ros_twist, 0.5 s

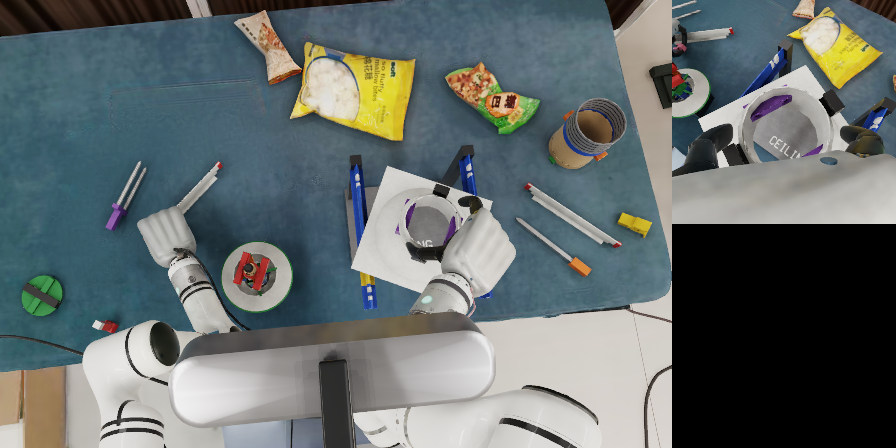R 364 -169 317, 54 36 -76, 56 -83 0, 91, tips -2 78 138, -10 159 146, -18 69 92, -34 75 80, -50 77 69. L 469 269 11, 21 -4 -98, 93 32 19, 13, tips -3 100 113, 16 116 144, 21 69 88, 37 74 78, 53 78 69. Camera 199 -6 1119, 22 -3 -97, -11 -99 0

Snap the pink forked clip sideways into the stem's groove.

right_twist: {linear: {x: 0.000, y: 0.000, z: 0.000}, angular: {x: 0.00, y: 0.00, z: 0.00}}
right_gripper: {position: 0.096}
right_thumb: {thumb_x: 0.000, thumb_y: 0.000, thumb_z: 0.000}
right_index: {index_x: 0.000, index_y: 0.000, index_z: 0.000}
right_middle: {middle_x: 0.000, middle_y: 0.000, middle_z: 0.000}
right_ring: {ring_x: 0.000, ring_y: 0.000, ring_z: 0.000}
right_little: {little_x: 0.000, little_y: 0.000, little_z: 0.000}
left_twist: {linear: {x: -0.089, y: 0.080, z: 0.039}, angular: {x: 0.01, y: 0.02, z: -0.52}}
left_gripper: {position: 0.000}
left_thumb: {thumb_x: 0.000, thumb_y: 0.000, thumb_z: 0.000}
left_index: {index_x: 0.000, index_y: 0.000, index_z: 0.000}
left_middle: {middle_x: 0.000, middle_y: 0.000, middle_z: 0.000}
left_ring: {ring_x: 0.000, ring_y: 0.000, ring_z: 0.000}
left_little: {little_x: 0.000, little_y: 0.000, little_z: 0.000}
